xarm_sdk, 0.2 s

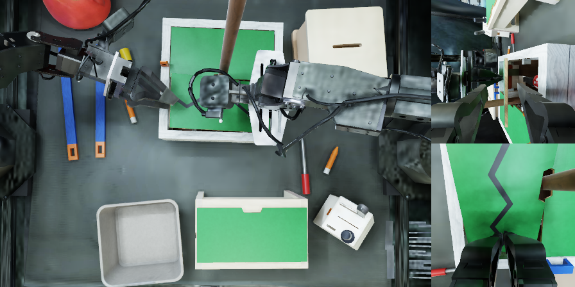R 89 -91 109, 3 10 -99, 100 -3 3, 0. L 88 70 149, -27 -91 -30, 1 31 -95, 40. Camera -2 3 701, 3 -3 -100, 0 -100 3
right.set_servo_cartesian([88.6, -90.7, 108.8, 178.2, -6.0, 88.3])
right.set_gripper_position(0)
left.set_servo_cartesian([88.3, 70.2, 149.1, -107.3, -4.1, 164.7])
left.set_gripper_position(536)

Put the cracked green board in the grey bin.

right.set_servo_cartesian([81.6, -101.6, 95.4, 179.0, -3.2, 88.7])
left.set_servo_cartesian([88.6, 60.3, 150.0, -106.9, -3.4, 164.8])
left.set_gripper_position(547)
